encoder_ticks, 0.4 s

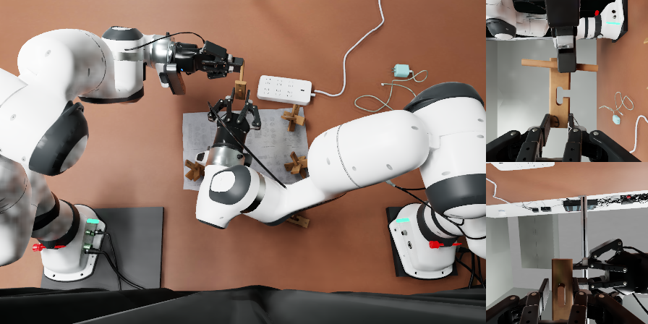R joints 79 28 10 -108 -86 81 -43, 300 22 307, 98 -21 -4, 21 98 1, 35. L joints 88 -23 -116 -133 -119 84 -131, 381 28 317, -17 -99 1, 0 -1 -100, 27. Camera -165 29 1102, 33 -1 -94, -1 -100 1
2943,2362,2163,817,1075,2968,1563,35,3051,1783,727,530,689,3001,560,27

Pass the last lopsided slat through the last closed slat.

2938,2368,2153,818,1047,2969,1556,48,3045,1781,726,528,694,3002,568,0
